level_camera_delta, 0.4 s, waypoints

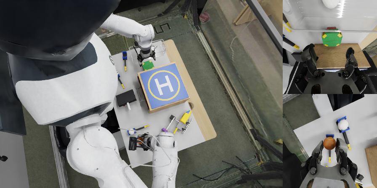R -6 1000 -20, -51 86 4, 6 -1 100, 40. L 39 984 501, 10 98 -19, 95 -4 32, 97. Camera 1072, 0 96 27, 100 0 0

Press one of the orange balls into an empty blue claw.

R499500499500500500460 L503502504499496503501
